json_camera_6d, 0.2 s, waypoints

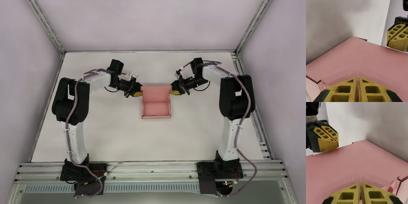R 86 -55 894, -87 34 35, 47 42 77, 0. L -49 -49 900, 88 30 37, 47 -47 -75, 0. Camera 852, 0 -49 -87
{"right": {"position": [0.086, -0.055, 0.894], "rotation": [-0.114, -0.840, 0.531, 0.472, 0.425, 0.773], "gripper": 0.000}, "left": {"position": [-0.049, -0.049, 0.900], "rotation": [0.052, -0.832, 0.552, 0.473, -0.467, -0.748], "gripper": 0.000}}

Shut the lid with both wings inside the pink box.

{"right": {"position": [0.085, -0.041, 0.892], "rotation": [-0.106, -0.838, 0.535, 0.477, 0.430, 0.767], "gripper": 0.000}, "left": {"position": [-0.050, -0.036, 0.886], "rotation": [0.034, -0.839, 0.544, 0.475, -0.465, -0.747], "gripper": 0.000}}
